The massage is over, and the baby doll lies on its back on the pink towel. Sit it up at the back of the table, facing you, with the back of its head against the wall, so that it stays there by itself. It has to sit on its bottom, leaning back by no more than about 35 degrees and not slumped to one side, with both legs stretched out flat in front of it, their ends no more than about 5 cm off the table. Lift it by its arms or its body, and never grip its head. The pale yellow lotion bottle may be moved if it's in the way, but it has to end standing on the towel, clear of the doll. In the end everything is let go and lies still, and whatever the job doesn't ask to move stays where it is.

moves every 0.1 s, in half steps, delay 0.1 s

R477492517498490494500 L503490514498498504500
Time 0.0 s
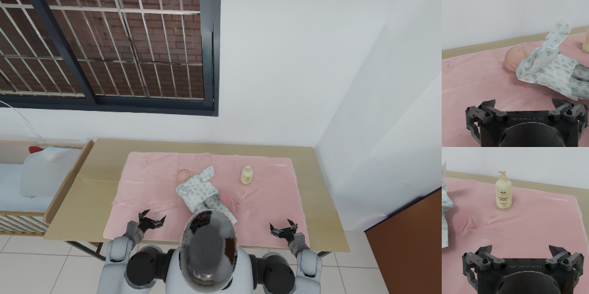C550 R585788359484555582597495522102e571754213 L416787366527555579594503466102e404745218

R454484535495482488500 L508482526494496506500
R441474544497478486500 L514474533494496506500e446506535
R439474544497476486500e599496546 L514474533496496506500e420482539
R441476544497476486500e632468556 L514476529495498508500
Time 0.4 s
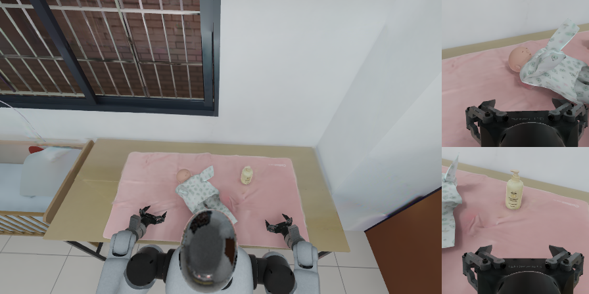C550 R576785367479560577593488535102e586752220 L417783372521559578595506470102e394743225

R440478542497476486500 L516480525493498508500
R440482538495476484500 L514480527493498510494e376410576
R438486536493474482500e674366622 L514480527493496510494
R440488532493476482500 L514480527495496508500
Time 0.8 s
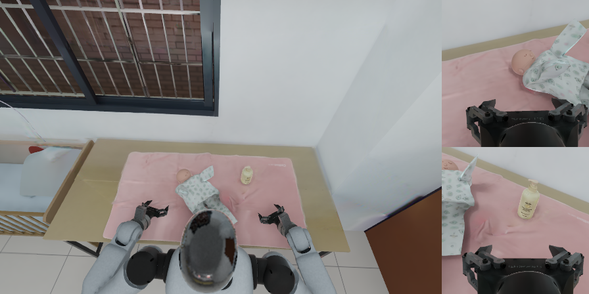C550 R565780375474563573587482547102e612739234 L419780378516564575596509472099e374732237

R442488536495476484500 L516480527495498508500e428440597
R440486540495474484500 L514480529493496510500e431440608
R450486541497478484500 L514480529493496510500
R455486543497478482500e523250703 L516480527495496510500
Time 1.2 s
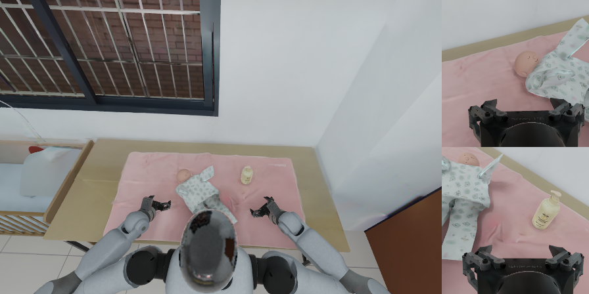C550 R550777384468569565575476562102e632709268 L422775384508569572596514476096e358719260

R456492541495476480500 L518482527493496510500e465444614
R454494541495476478500e452334663 L518482527493496508500e471434614
R450494541497478482500e442392632 L514484527495496510495
R447492545497476484500 L516488525495494510495
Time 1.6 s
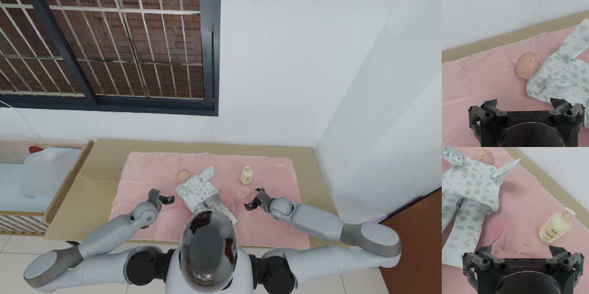C550 R540775391467575557561470574102e629675300 L425773389501573568596519479095e353709282

R449492543495478484500 L517486523495494508500
R449492547497480486500 L517490521493496508500
R445494547497478484500 L517490521493494510500
R449496543495480486500e422448575 L517490521495494510500
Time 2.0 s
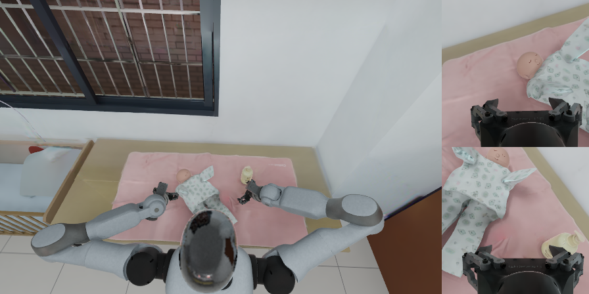C550 R528775399467580549545468583102e616663319 L429771392493577563595523482092e354698303

R447494545497478486500e416450569 L519492517495496510500
R447496549497478484500 L521496515495494510500
R449494549497480486500 L521496515495494508500
R449496547497480486500 L523502511493494508500
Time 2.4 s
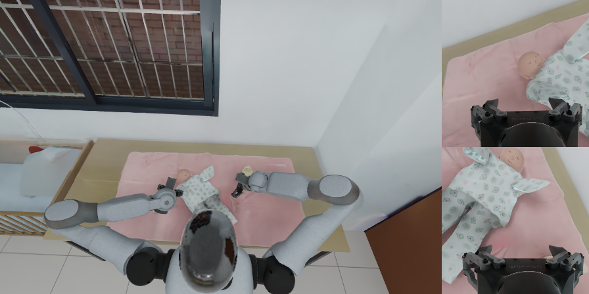C550 R517774407468585541528468590102e599655333 L434770395486579559594529484092e362686321

R447500549497478486500e407476554 L525504509493494510500e559438579
R447500547497480486500e407478548 L526504506495494508500e562438570
R451502549497480484500 L522504505495494510500
R445502549497478486500 L526510502493494510500
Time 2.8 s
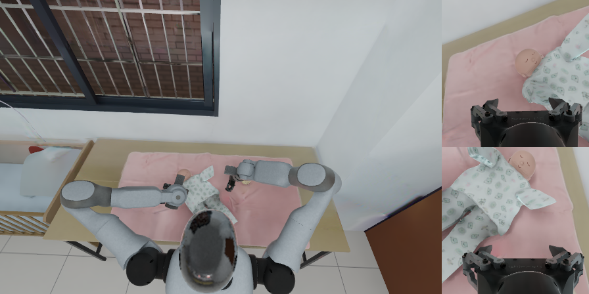C550 R507775413470589534513469594102e585652342 L439771395479581555593533486092e372677334

R445500549497480488500 L528510502495494508500
R445502549497480488500 L528510500495494508500e577450551
R445504549497480486500 L530512498493494508500e585444549
R447502545497482488500e446538539 L524506505495494510500
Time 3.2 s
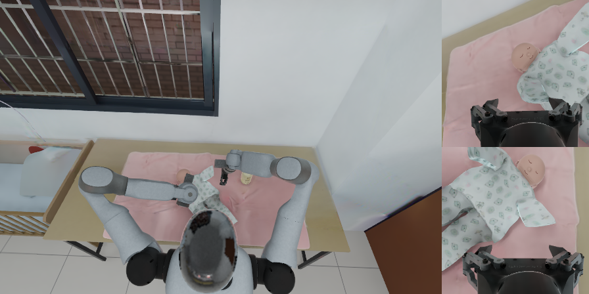C550 R495777422475594525493472596102e569654350 L446774394471583548591539488092e386669346

R466498532500490494500e484538527 L512504503496496506500
R472500526500492496500 L512506501498498504500
R473502522498490494500 L514506499496496504500e543476515
R469502522498490494500e477530519 L516506499496496504500e547472515
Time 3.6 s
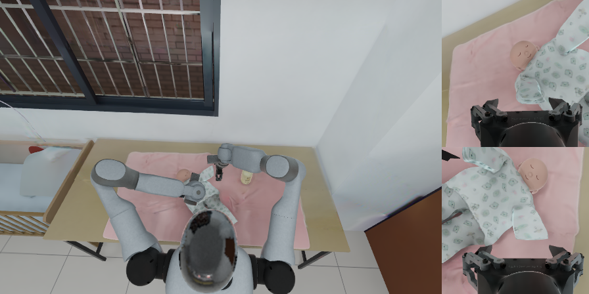C550 R489777427478595522484474595102e562660355 L449776394467583545590542489092e396665352

R479500521500494496500e491532519 L510500505
R479500513498496498500 L506504502498498502500
R485500511500496498500 L506504500
R485500511500496498500e499524512 L506502500498500502500e522488505
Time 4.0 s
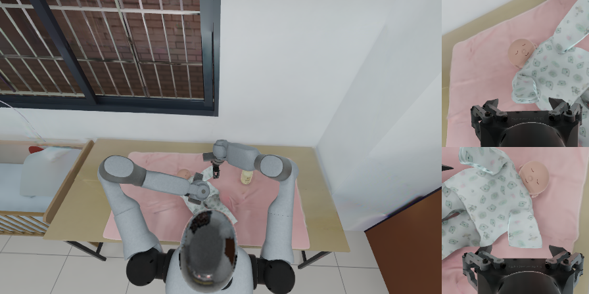C550 R485777430480596521479475595102e558664358 L451776395465583544590543490092e402662354

R489500509500496498500e505528514 L506502498e524488505
R485500509498496500500 L504500502500498502500
R489500509 L504502502
R491500509500498498500 L504502502498498502500
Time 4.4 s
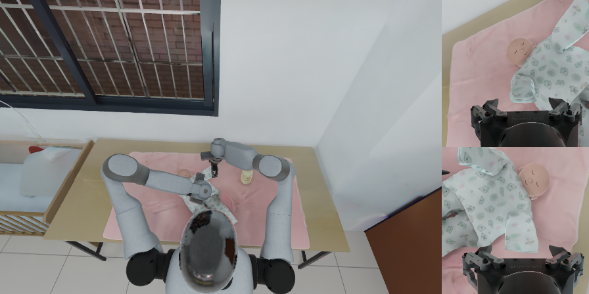C550 R483778431481596520476476594102e558667360 L452776394464583543589544490092e405661355

R496500504e504516506
Re508514505
hold
hold
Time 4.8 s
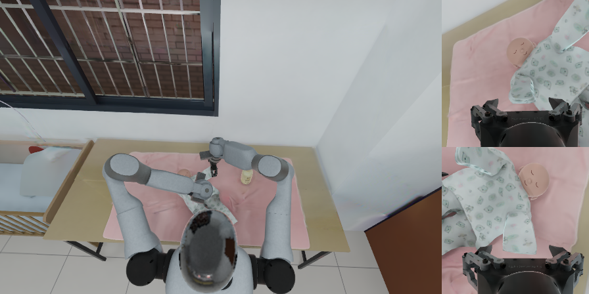C550 R483778432482596520475476594102e557669360 L452776394463583542589545491092e406661355

hold
hold
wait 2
R494528504 L489522509498500500500
R489554509 L479544517496498500500
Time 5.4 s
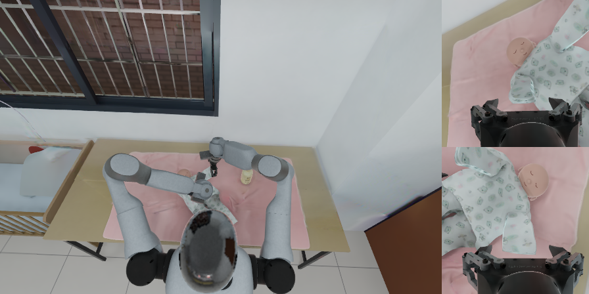C550 R482779433482596520476476594102e557671361 L452778395463583542589545490092e406662356

R486566507 L473552520494496502500
R491556509e495554518 L479542519494496502500
R493544510e503550516 L483532517
R492524502 L489518511
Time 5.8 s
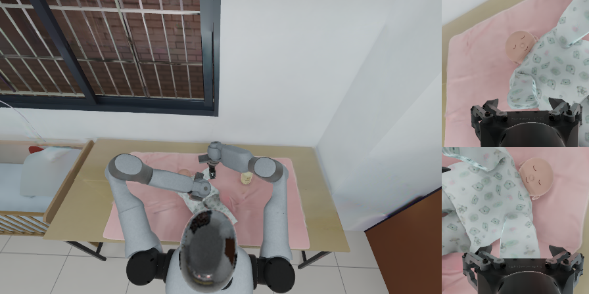C550 R480790434482596520475476594102e555678364 L448786399461584538589545490092e406666358

R496518502500500500500 L490516507498498500500
R494518504 L493516508
R494522504e502530508 L491516509
R498520504e506532506 L492514506498500500500e488518503
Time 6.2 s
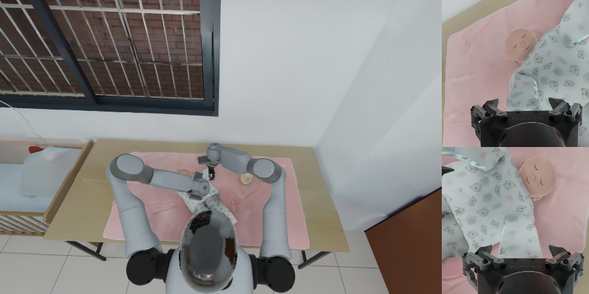C550 R479794435483596520474476594102e555683365 L447789400461584537589545490092e406669359

R496516500 L492512506e488518503
R496512502 L494510506
R496510504 L496508506500498500500
R496512502502500498500 L494510504
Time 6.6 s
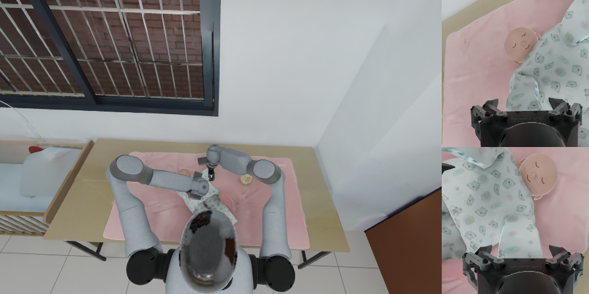C550 R479796435482596520475476594102e555687366 L446791401461584536588546490092e405671359

R498512502e504522504 L494510504
R500508500500500500460e508520504 L496506502498500500460
R498504496498502502460 L498502502498500500460
R500500500500502500460 L500500502500500498460
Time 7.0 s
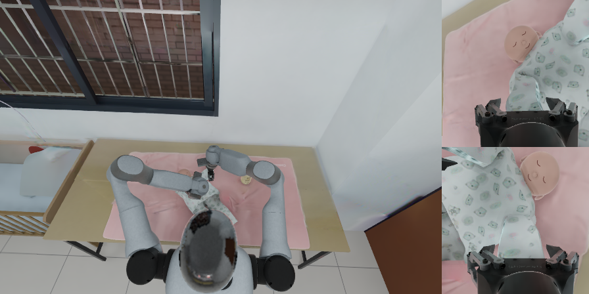C550 R479798435483596520475476594074e555689366 L445793402460585535588546490064e405672360

R498500500500500500460 L500500500500500498460
R498500500500500500460 L494498500500498500460
R500500500500500500460 L494498500500498502460
R500500500500500500460 L496498502502500502460
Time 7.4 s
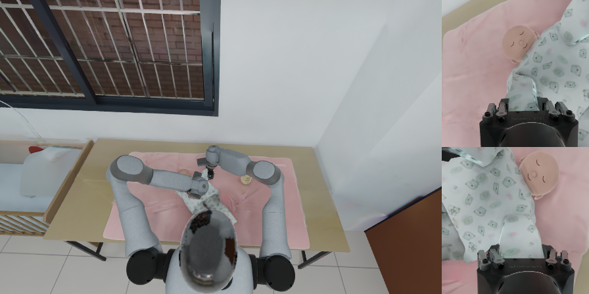C550 R478798435483596520475476594071e555689366 L446793401461585535589545489049e404672360

L496498502502500502460
L496498502
L496498502
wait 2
R509486489512500507490 L505488490512500507490
R517472481523500517490 L515476477523500517490
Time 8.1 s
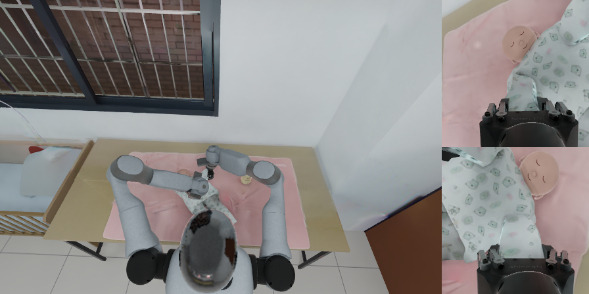C550 R477796436480595524476471593071e560689365 L445792401458582538588548492048e408672361

R530470466525500518490 L528474466525502518490
R532472460525500518490 L530478464525502518490
R530472460525500518490 L530480462525502518490e620494523
R529474458525500518490 L530482464525504518490e659474508
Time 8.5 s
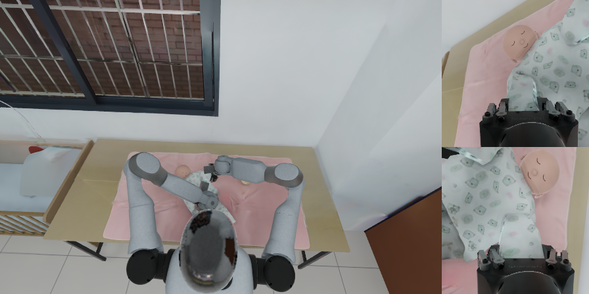C550 R483789430467585542482451585071e579686360 L450786395448567553580560503048e426669364

R529452476521504515490e570474462 L527458484521506517490
R530426492517506513490e550450463 L524432505517508515490
R533408522517510509490 L520418539517512509490
R536412534512514507490 L519420555512518505490
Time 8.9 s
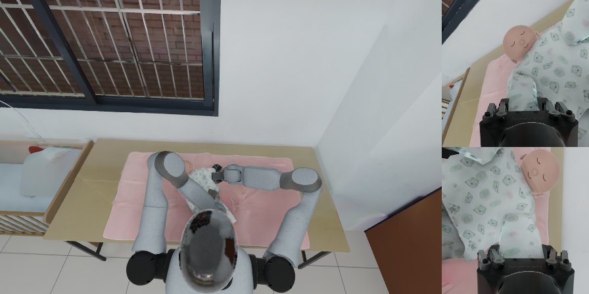C550 R489776429462575554491439578071e592682354 L455775395445553565574567508048e446660362

R534432538510516505490e511458479 L516440563510520503490
R535448540510518503490e499456486 L516456563512520503490e468490496
R532462536508516502490 L516470557510518503490e466502504
R530468534508516502490 L514476557508518502490
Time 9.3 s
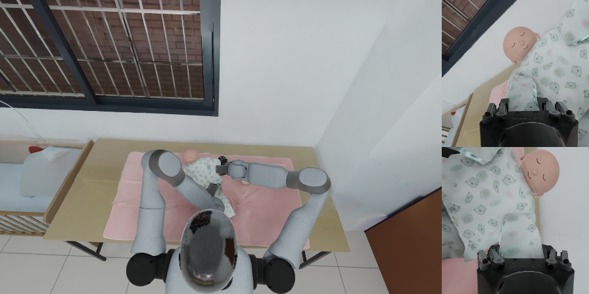C550 R496765437467570563502433575071e594675350 L458765408453546576572569503048e443654359

R534470538510520503490e494476494 L516476565510520501490
R530468538510518503490e488468495 L514476563510518501490
R530468538510518501490 L516478563510520501490
R530468538510518501490 L514476565510520501490
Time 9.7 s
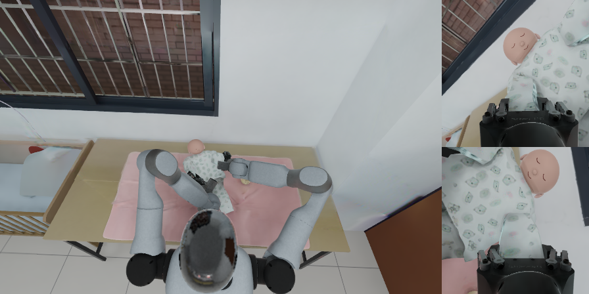C550 R503760444475566571513429570071e593671349 L461761420464539585571570497049e440653358

R524470535510516503490e484476499 L510478558510518501490e468502502
R515480523506512502490e476464497 L506486536506510500490e468508506
R513484519506508500490 L506492528504508498490
R515484519506510500490 L510492531504510498490
